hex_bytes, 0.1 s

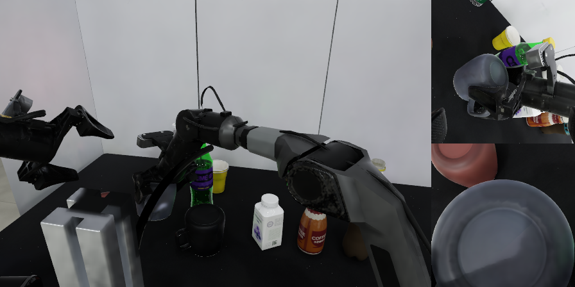R -131 368 560, -45 85 26, 70 16 70, 94. L -227 224 461, 50 53 68, 67 -73 8, 99. Camera 512, 0 41 91, 100 0 0

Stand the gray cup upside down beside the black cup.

7CA8238D57CD7CB7C379B82B7467E38B38A68E100B
